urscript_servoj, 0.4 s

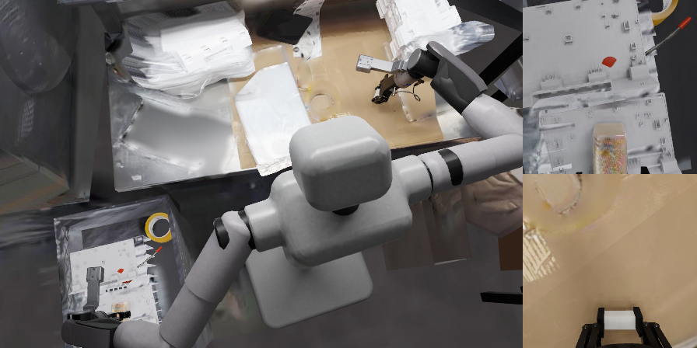R joints 0 70 -16 -106 13 50 54, 348 -336 27, 15 19 -97, 80 -60 0, 34. L joints 61 46 -36 -57 -8 7 -53, -64 672 -113, 4 -1 -100, -20 -98 0, 70. Camera -113 200 1357, 23 -7 -97, -30 -95 0
servoj([-0.0072, 1.2246, -0.2838, -1.8501, 0.2249, 0.8660, 0.9496]) # right
rq_move(132) # right
servoj([1.0637, 0.7987, -0.6324, -1.0005, -0.1403, 0.1263, -0.9208]) # left
rq_move(2) # left

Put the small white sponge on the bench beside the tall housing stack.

servoj([-0.0045, 1.2167, -0.2907, -1.8408, 0.2203, 0.8619, 0.9479]) # right
rq_move(44) # right
servoj([1.0357, 0.8023, -0.6095, -0.9743, -0.1372, 0.1191, -0.9164]) # left
rq_move(0) # left
